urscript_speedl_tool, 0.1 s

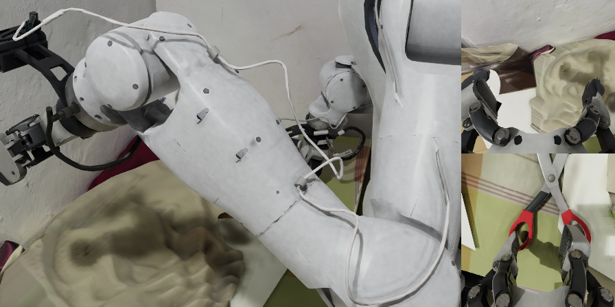R 140 657 1033, -32 95 -4, -12 1 99, 58. L -245 342 635, -67 61 43, 55 1 84, 120. Camera 670, 0 49 87, 100 0 0

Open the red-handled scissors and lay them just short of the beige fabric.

speedl(in_tool([0.005, 0.000, -0.037, 0.00, 0.00, 0.00]), a=5) # right
rq_move(130) # right
speedl(in_tool([0.000, 0.000, 0.000, 0.00, 0.00, 0.00]), a=5) # left
rq_move(0) # left
